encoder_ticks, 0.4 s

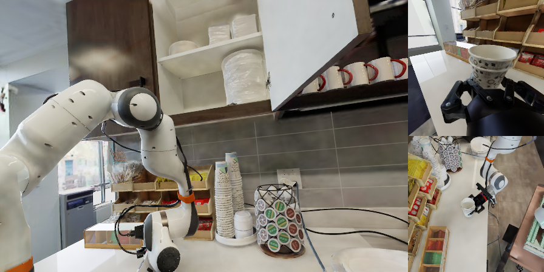R joints -20 45 16 -134 103 116 -2, 463 202 78, 35 90 -26, 93 -36 1, 74. Camera 8 -613 461, 72 69 8, 70 -71 -10
1815,2561,2228,527,3215,3366,2025,74

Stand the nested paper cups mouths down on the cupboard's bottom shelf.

1810,2519,2237,500,3220,3366,2038,75
